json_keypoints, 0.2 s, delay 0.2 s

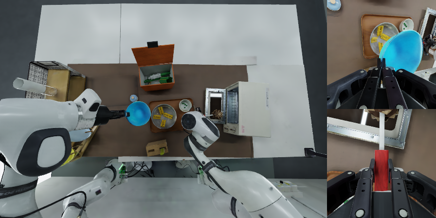R 450 -293 123, 8 -49 -87, -99 -16 0, 22. L 454 161 375, 6 -45 -89, 9 -89 45, 3. Camera 435 -17 874, 9 0 -100, 0 -100 0
{"right": {"points": [440.6, -234.9, 227.1, 471.0, -289.9, 122.7, 429.6, -296.5, 122.5]}, "left": {"points": [447.8, 214.9, 482.3, 455.5, 150.6, 380.6, 453.4, 171.4, 370.0]}}

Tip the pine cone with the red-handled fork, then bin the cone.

{"right": {"points": [398.4, -213.2, 352.0, 439.5, -259.6, 248.7, 422.3, -270.3, 248.7]}, "left": {"points": [471.2, 102.4, 521.0, 447.4, 45.3, 417.7, 454.1, 62.1, 408.8]}}
